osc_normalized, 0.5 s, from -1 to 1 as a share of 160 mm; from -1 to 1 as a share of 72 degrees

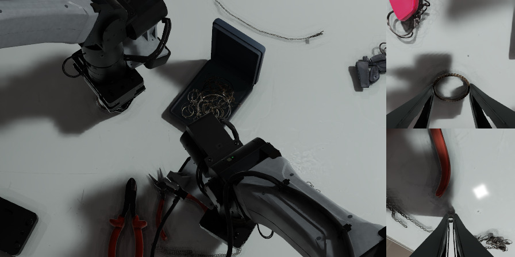R 148 -71 15, 0 -2 -100, 99 -15 0, 9. L 261 190 15, -3 1 -100, -47 -88 0, 55. Camera -40 -82 882, 32 14 -94, 40 -92 0

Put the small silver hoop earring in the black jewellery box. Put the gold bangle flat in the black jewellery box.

[-0.021, -0.036, 0.165, -0.016, 0.011, 0.000, 0.93, -0.034, 0.014, 0.163, 0.008, 0.014, 0.000, 0.11]
